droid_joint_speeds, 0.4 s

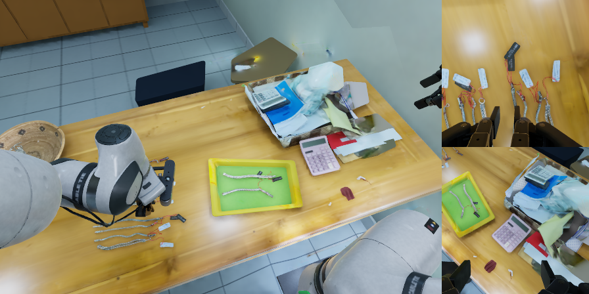R joints 18 -50 -61 -126 -15 104 -71, 306 -629 392, 36 31 -88, 63 -78 -2, 89. L joints -18 0 -10 -151 0 150 80, 370 106 98, -2 1 -100, -95 32 3, 23. Camera 2 1 862, 55 -18 -82, -32 -95 0

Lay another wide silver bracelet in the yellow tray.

[0.00, 0.00, 0.00, 0.00, 0.00, 0.00, 0.00, 0.00, 0.28, -0.21, 0.32, -0.41, 0.05, 0.20, 0.39, 0.75]
